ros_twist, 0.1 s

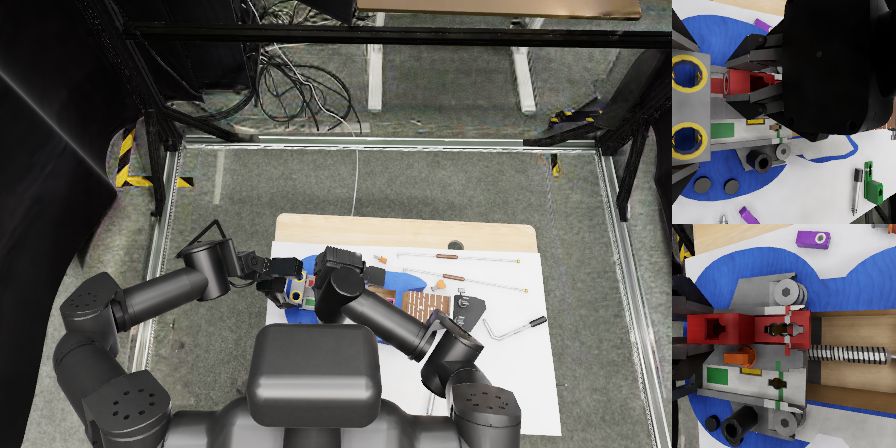R 369 17 125, 3 28 -96, -99 11 0, 27. L 350 71 124, -7 -60 -79, -99 11 0, 88. Camera 59 -16 1364, 36 -1 -93, 3 -100 2

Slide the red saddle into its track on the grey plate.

right_twist: {linear: {x: 0.000, y: 0.000, z: 0.000}, angular: {x: 0.00, y: 0.00, z: 0.00}}
right_gripper: {position: 0.041}
left_twist: {linear: {x: 0.000, y: 0.000, z: 0.000}, angular: {x: 0.00, y: 0.00, z: 0.00}}
left_gripper: {position: 0.047}
